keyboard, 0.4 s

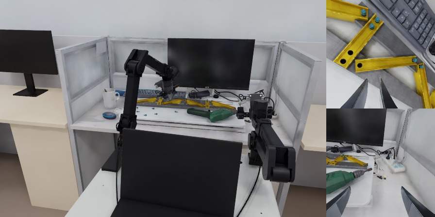R 459 482 1133, 21 11 97, 98 -11 -19, 88. L 38 537 1418, 7 87 49, 81 -33 48, 21. Camera 593, 0 39 92, 100 -1 0

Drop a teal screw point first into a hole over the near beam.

L> d15 f3 s28 k10 q11 l8
